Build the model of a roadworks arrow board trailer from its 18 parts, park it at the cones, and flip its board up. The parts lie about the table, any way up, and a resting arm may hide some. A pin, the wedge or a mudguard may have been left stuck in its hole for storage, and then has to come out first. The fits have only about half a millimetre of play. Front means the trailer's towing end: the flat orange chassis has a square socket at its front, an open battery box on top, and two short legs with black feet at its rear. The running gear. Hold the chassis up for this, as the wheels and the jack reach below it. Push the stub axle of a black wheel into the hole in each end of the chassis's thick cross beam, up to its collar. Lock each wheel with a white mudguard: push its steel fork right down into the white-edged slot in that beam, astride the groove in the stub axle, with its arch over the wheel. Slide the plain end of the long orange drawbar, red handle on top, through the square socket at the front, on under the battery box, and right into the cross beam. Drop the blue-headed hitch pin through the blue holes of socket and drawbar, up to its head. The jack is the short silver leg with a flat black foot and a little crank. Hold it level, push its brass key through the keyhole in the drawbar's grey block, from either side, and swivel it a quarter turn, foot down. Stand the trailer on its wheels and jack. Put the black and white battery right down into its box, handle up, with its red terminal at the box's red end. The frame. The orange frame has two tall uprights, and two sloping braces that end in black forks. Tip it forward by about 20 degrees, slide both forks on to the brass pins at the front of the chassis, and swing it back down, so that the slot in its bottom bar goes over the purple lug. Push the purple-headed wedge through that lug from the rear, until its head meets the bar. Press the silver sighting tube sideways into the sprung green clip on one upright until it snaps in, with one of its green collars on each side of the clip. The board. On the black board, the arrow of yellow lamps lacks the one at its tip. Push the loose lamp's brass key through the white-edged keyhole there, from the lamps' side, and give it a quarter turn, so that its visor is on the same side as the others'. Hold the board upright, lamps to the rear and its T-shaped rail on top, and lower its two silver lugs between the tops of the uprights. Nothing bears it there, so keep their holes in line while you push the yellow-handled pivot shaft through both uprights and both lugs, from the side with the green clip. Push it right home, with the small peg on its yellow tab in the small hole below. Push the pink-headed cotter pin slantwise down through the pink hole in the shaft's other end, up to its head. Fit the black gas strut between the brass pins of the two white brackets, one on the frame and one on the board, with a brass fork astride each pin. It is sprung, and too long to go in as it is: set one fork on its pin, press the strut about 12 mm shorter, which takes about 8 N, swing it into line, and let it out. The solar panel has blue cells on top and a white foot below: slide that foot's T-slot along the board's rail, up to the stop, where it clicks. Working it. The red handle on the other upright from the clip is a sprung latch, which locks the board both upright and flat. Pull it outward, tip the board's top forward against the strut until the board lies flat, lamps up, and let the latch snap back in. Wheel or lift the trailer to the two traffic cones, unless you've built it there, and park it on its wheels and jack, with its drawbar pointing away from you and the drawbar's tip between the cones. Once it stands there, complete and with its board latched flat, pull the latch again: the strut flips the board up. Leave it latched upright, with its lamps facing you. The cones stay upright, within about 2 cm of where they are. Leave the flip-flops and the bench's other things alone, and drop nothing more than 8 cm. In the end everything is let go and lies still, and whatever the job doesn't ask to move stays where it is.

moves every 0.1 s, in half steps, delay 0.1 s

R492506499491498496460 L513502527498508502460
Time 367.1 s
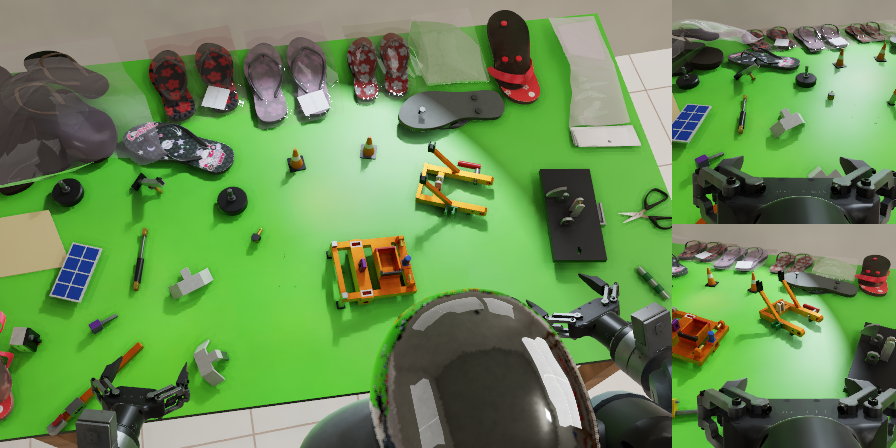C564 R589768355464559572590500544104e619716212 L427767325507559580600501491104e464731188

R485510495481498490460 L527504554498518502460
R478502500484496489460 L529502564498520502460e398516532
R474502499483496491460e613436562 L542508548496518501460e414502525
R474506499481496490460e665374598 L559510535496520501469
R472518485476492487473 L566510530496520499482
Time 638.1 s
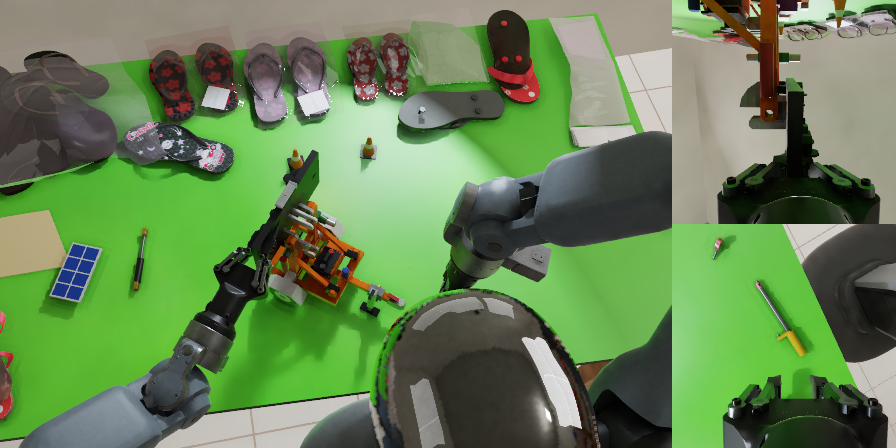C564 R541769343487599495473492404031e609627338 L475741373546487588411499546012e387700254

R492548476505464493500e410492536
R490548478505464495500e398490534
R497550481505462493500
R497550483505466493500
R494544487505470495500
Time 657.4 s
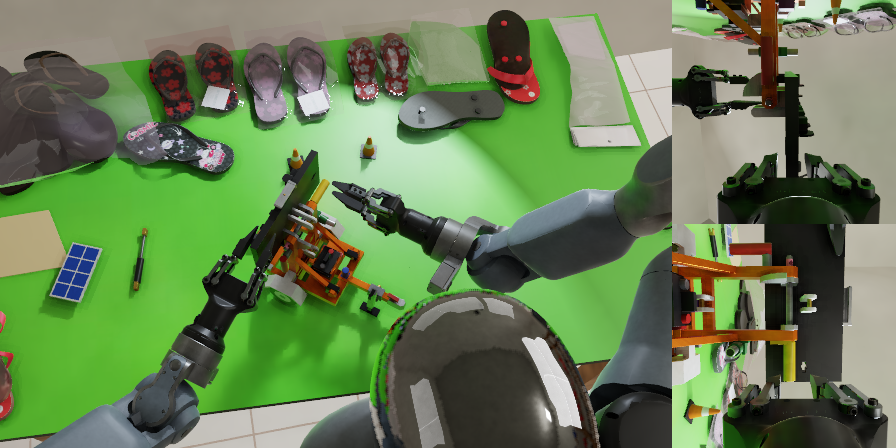C564 R501752393412500548501400500030e615677352 L471739366546487588411499546030e387699243

R535500476496502501493
R533502478487508504500 Le504508489
R548508470478512508500 Le505510487
R544510472480510507500
R542512471479510504500
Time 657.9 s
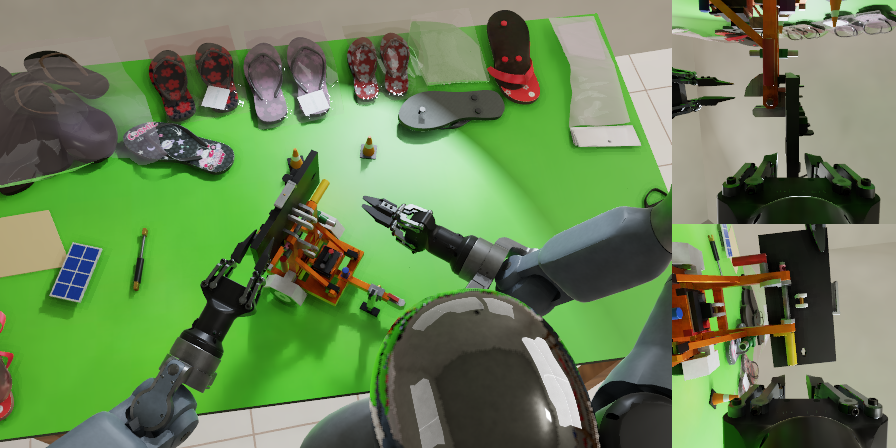C564 R513754386416503554504401512023e625675345 L471739366546487588411500546030e388700240

R551512469474514507500
R544512474479512506500
R540510471480510507500 Le506510487
R551514467476514508500 Le507512485
R544512474479510504500
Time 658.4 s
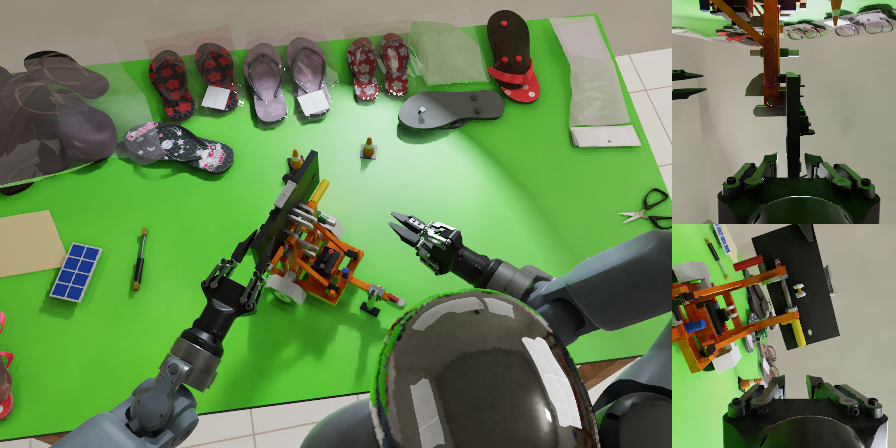C564 R526758380423511563512406531023e634675337 L472739366546487588411499546030e388701239

R540510473479510506500e541496457
R552510473476514508500e547496446
R541512475481512505500
R539510477481512505500 Le507514485
R550512473476514508500 Le510516481
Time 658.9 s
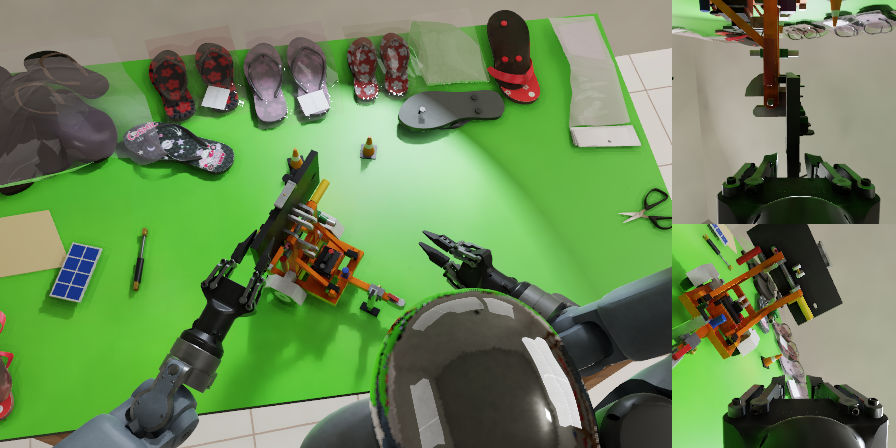C564 R538762374429520568520414547023e644674326 L472739366546487588412499547030e389702238

R541512475480510507500
R539510477480510507500
R550514473476514508500
R539510479481512505500
R538508481480512507500e537502409 Le510516481
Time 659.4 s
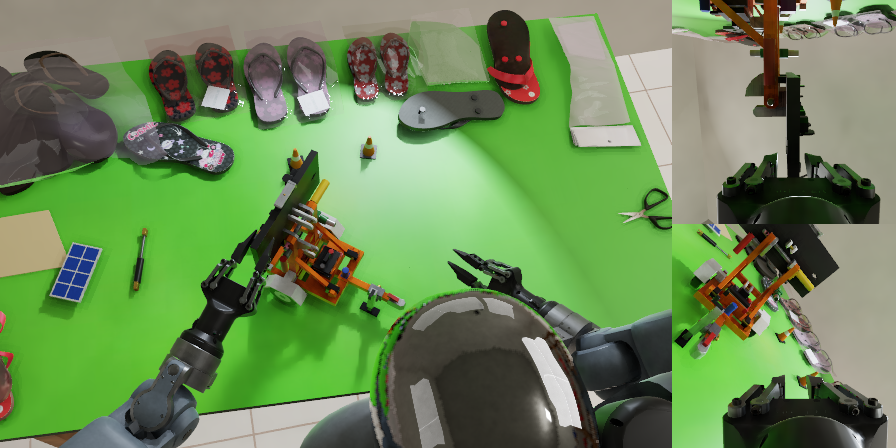C564 R550767367436531570530426560023e654674306 L472739366546487588411499546030e390704236

R549512475476514510500 Le512520478
R540510481482512507500
R534500490486514508500e514544340
R546508482478514508500e500520360
R540510481483512505500 Le511516484
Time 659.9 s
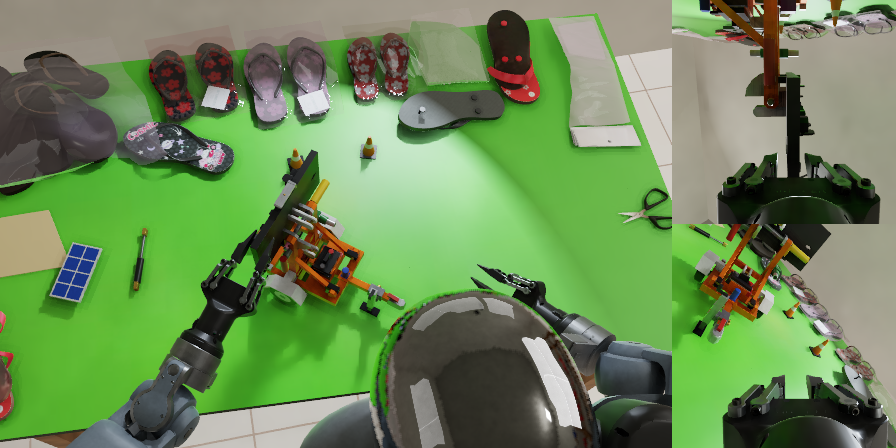C564 R562772360442542570542442570023e661679272 L472739366546487588411499546030e392706233

R540510483483512505500 Le514520478
R548518474474516507500
R536512482483512505500
R534512484483510505500
R547520476474514507500 Le516520481
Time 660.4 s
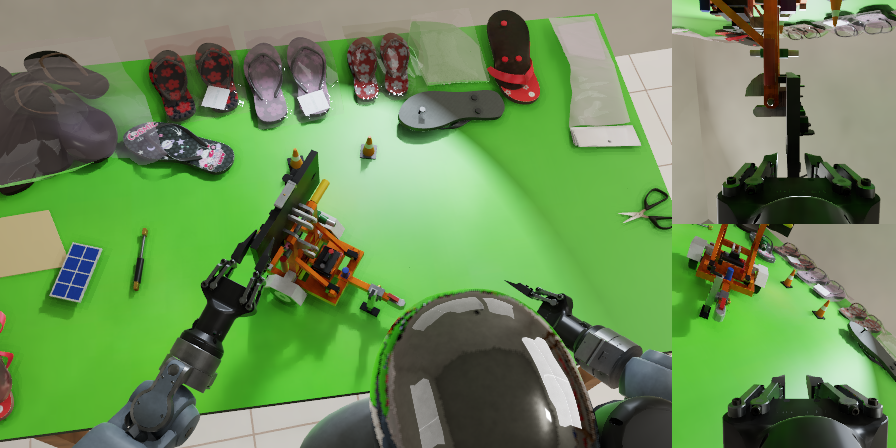C564 R572776356447551568553457574023e659678254 L472739366546487588411499546030e394709230

R535514484483510503500 Le519526475
R537516487483510503500
R549524479474516507500
R559530476470520507500
R553530479470518507500 Le520522479
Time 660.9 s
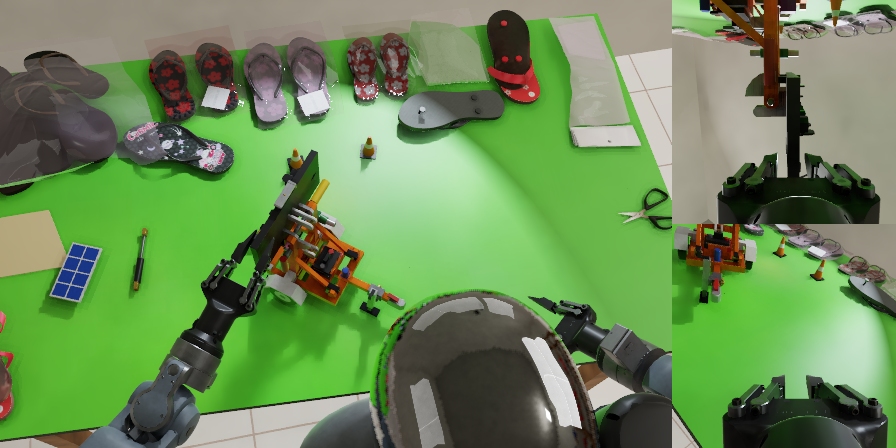C564 R584782350453563561565478573023e657675247 L472739366546487588411499546030e396712227

R532516490483510503500 Le525528474
R525516495485508503500
R524522492481510505500
R527522495483510503500e498508498 Le517518485
R515512497491506502500e499508496 Le522522480
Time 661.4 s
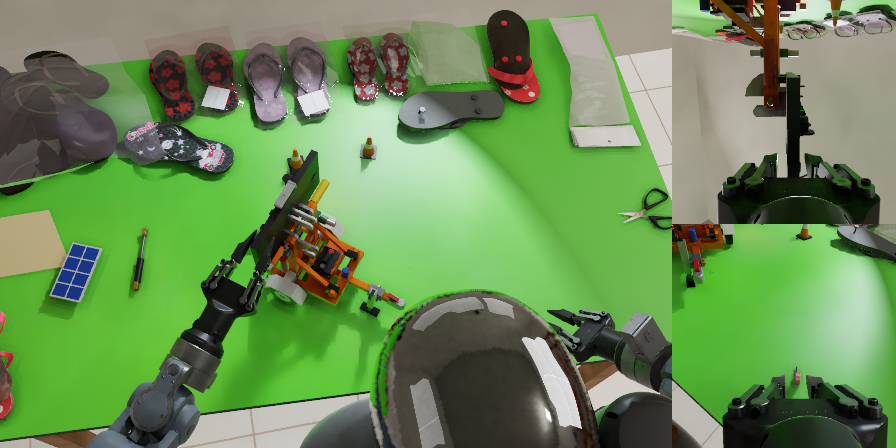C564 R592788346456572553573494568023e656675245 L472739366546487588412499547030e399715224

R507510505496504501500
R499514508496502501500
R496512511496502501500
R499510508 Le521520484
R499510508498500502500 Le526524480
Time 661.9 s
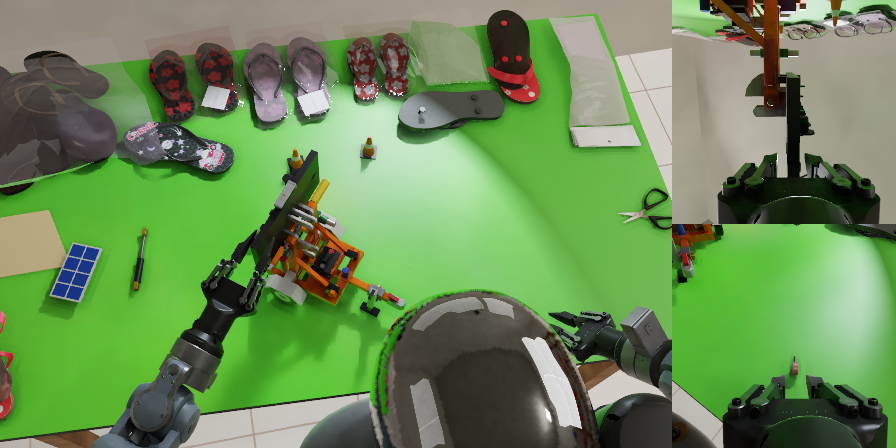C564 R592791347456574552575498566023e657676248 L472739366546487588412499547030e402718221

R499510508
R497508507498502500500
R497508506
R495502505 Le514514490
R497498506 Le514514490
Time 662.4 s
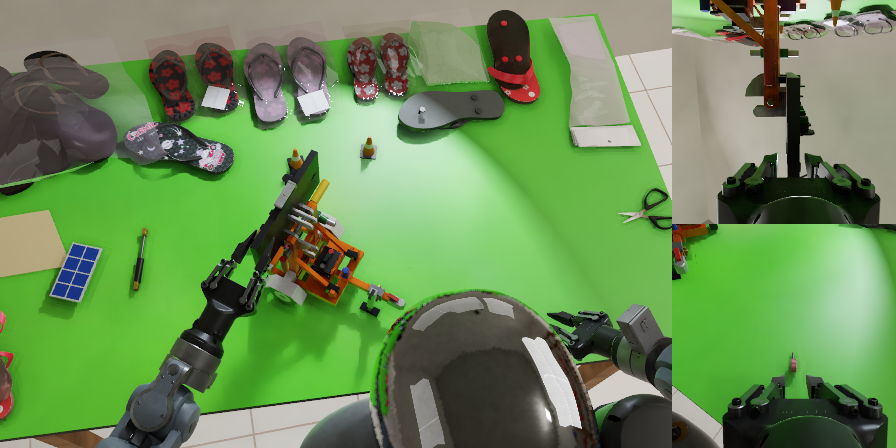C564 R592793348457575551576499565023e658677250 L472739366546487588412499547030e405721219

R497498504
R497498504
R497498504
R497496504
R497498504
R497498504
R497498504
R497498504
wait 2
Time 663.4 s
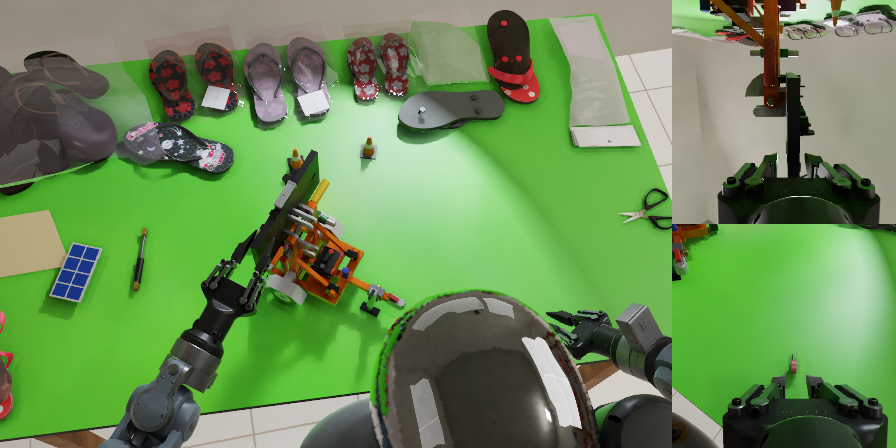C564 R592793349457574551576499565023e658677251 L472739366546487588411499546030e406722218

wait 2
R495504503
R492510509500500502500
R489518514
R490526519
R492520513
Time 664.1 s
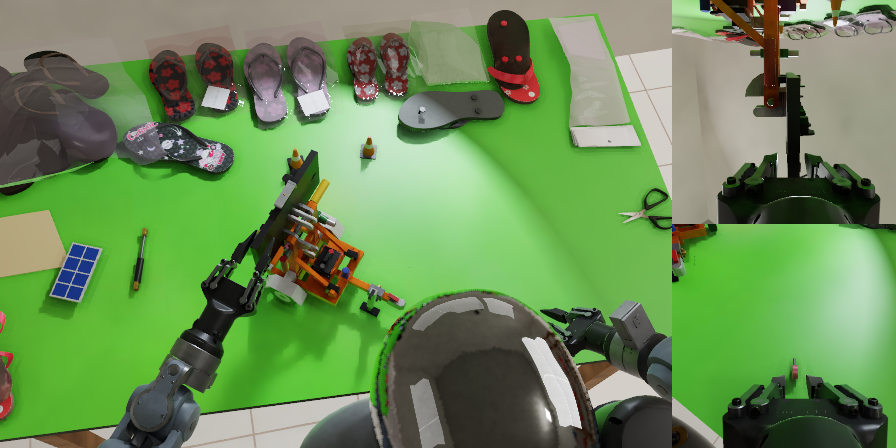C564 R590796351456574551576500565023e659679256 L472739366546487588411499546030e406722218

R494514509
R499508504500500500477
R502502502500500500477
R502502500500502500487
R502502500500500500495
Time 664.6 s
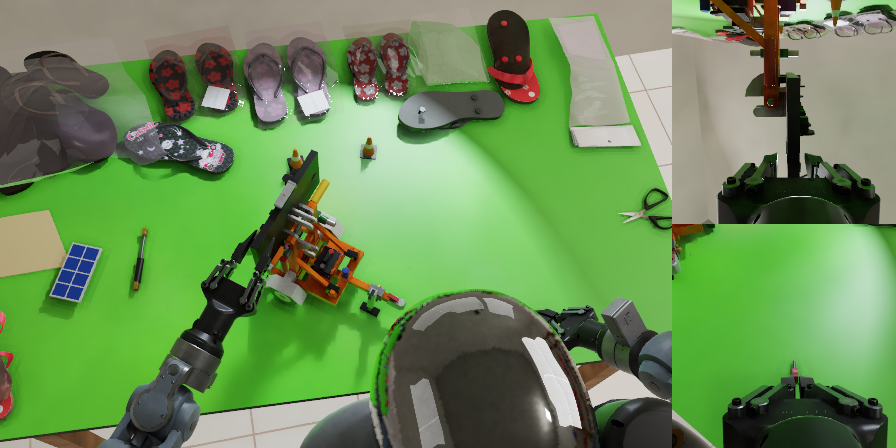C564 R589798353456574551576500565006e660679261 L472739366546487588411499546030e406722218

R500502498500500500495
R500502498500500500495
R502492498
R502484498
R500462498
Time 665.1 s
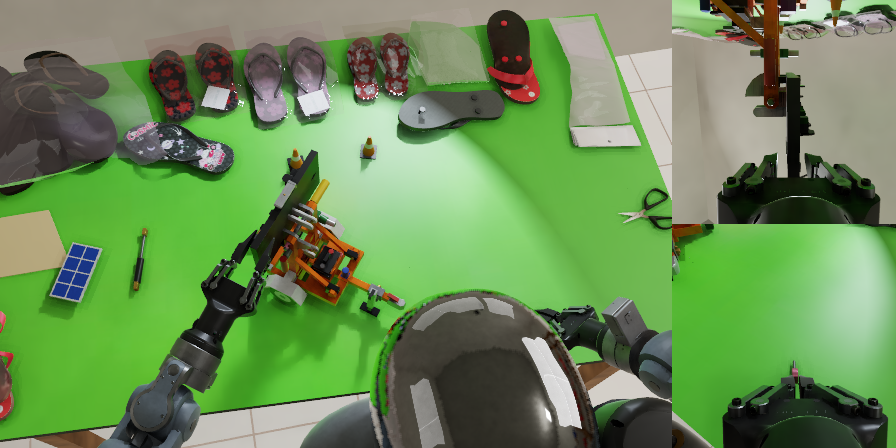C564 R589796353456574551576500565006e660679259 L472739366546487588411499546030e406722218

R499442496
R496460499
R496486499
hold
hold
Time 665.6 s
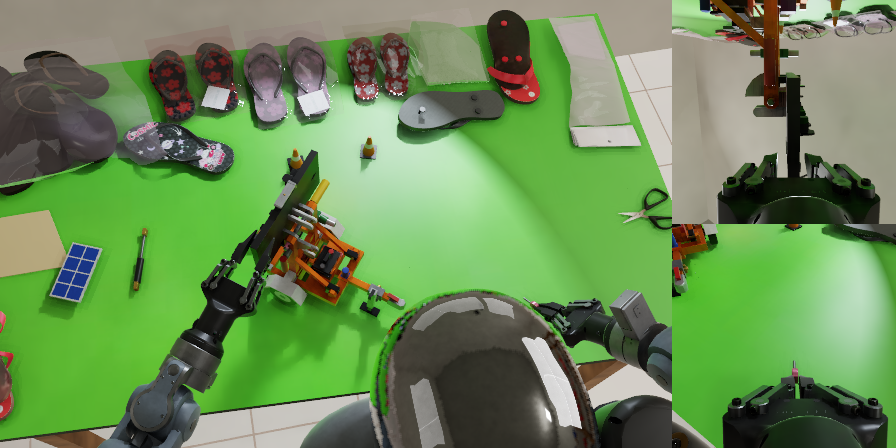C564 R589789353456574552576500565006e659678253 L472739366546487588411499546030e406722218

R474486499498496498495
R449472501497492495495
R428462505498490498495
R450472505500494500495
R451472503498494500495
R444468504496492497495
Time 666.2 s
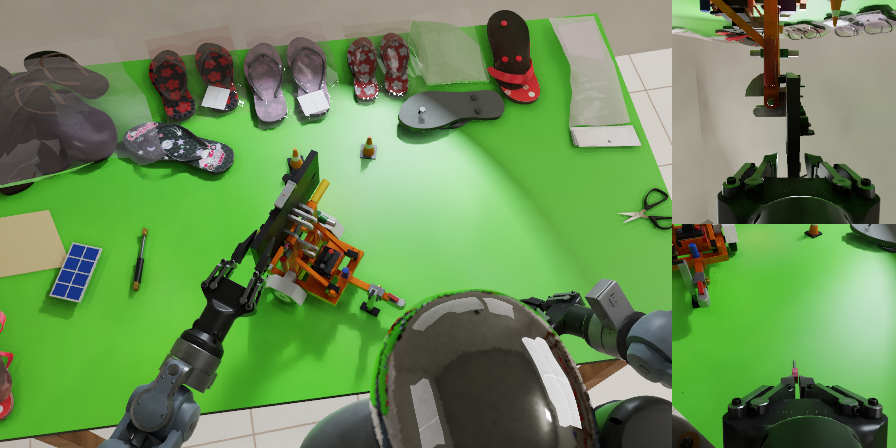C564 R578784352457577546573500569006e660679258 L472739366546487588411499546030e406722218

R428458507500490498495
R455472504500494498495
R451474501500494500495
R444468504498494498495
R431462501498490498495
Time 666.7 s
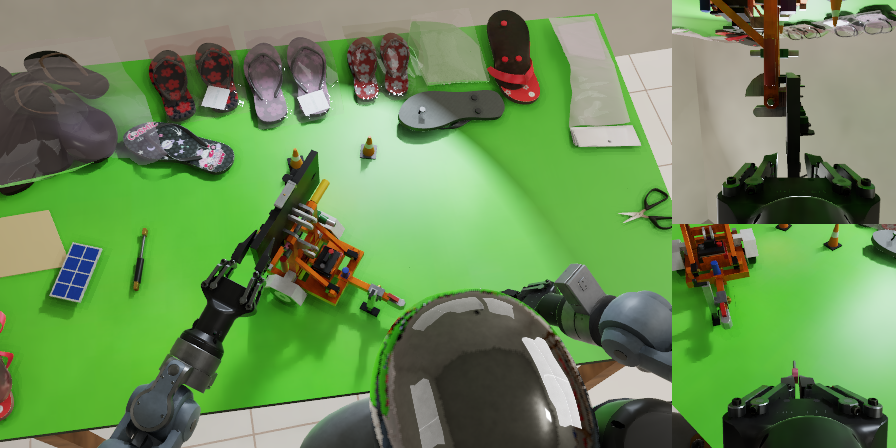C564 R564776353456579543569499573006e661679270 L472739366546487588411499546030e406722218

R453472503500492500495
R453474501500494500495
R444470504498494498495
R431462501498490498495
R457474504500494498495
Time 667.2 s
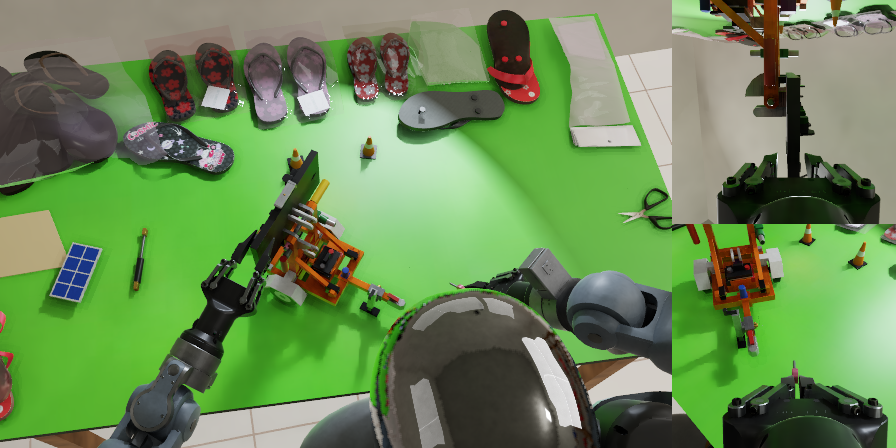C564 R550769354455581538565500576006e660675288 L472739366546487588411499546030e406722218

R455476504500494498495
R442470504498494498495
R432462506500490498495
R457474504500494498495
R456476506500494498495
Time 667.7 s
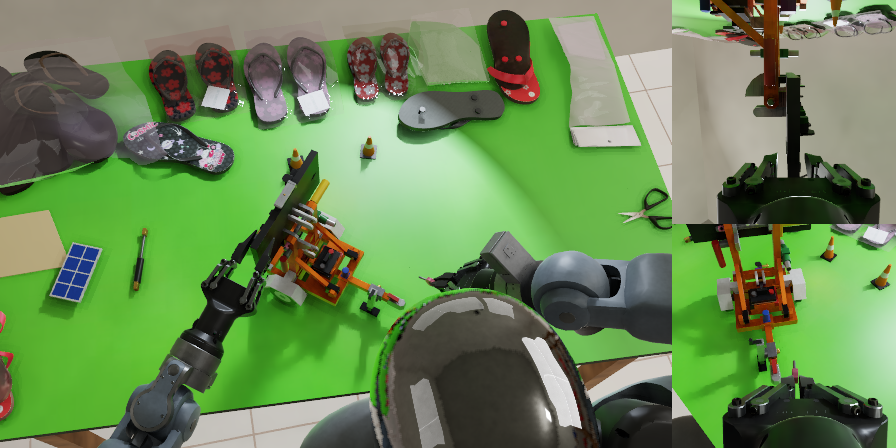C564 R537762354455582535561500579006e653668310 L472739366546487588411499546030e406722218

R442472505500494498495
R433464512500492498495
R458476508e455456559
R459478513502496498495e449452554
R446476508499494496495
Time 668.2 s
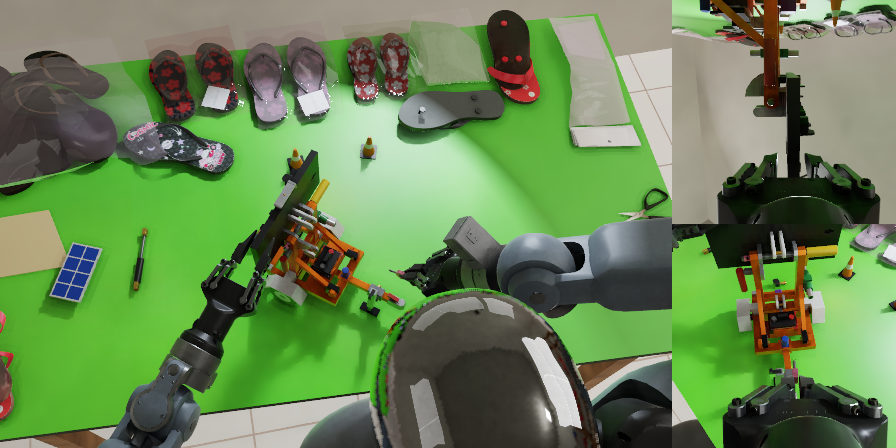C564 R524757355455583531557500582006e642659327 L472739366546487588411499546030e406722218

R432468514501492496495
R456476516
R457480514500496498495
R443476512498496498495e432450540
R430470517500494498495e419442540
